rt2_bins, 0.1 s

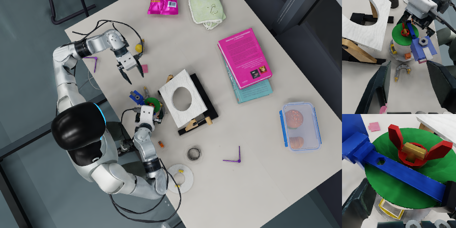R 252 42 62, 59 62 -52, 73 -68 1, 71. L 252 149 175, 1 -77 -64, -100 0 -2, 47. Camera 157 -260 1229, 12 20 -97, 85 -53 0

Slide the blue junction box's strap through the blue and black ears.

0 124 130 130 128 128 142 79 128 129 128 128 128 128 108
